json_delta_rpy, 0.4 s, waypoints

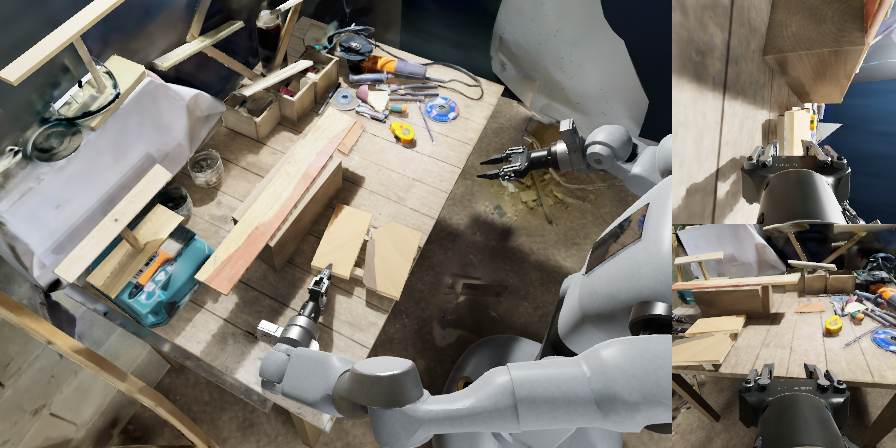R 347 -328 118, 83 18 -53, 14 -98 -12, 48. L 579 89 35, 17 -94 -31, 5 -30 95, 38. Camera 290 566 1130, 26 -47 -84, -88 -47 -1

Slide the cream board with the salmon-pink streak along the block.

{"right": {"position": {"x": 127.0, "y": 54.8, "z": 6.7}, "rotation": {"roll": 22.1, "pitch": -2.7, "yaw": -14.6}, "grip": 0.29}, "left": {"position": {"x": 5.6, "y": 45.6, "z": 26.5}, "rotation": {"roll": -3.6, "pitch": -0.4, "yaw": 15.2}, "grip": 0.29}}
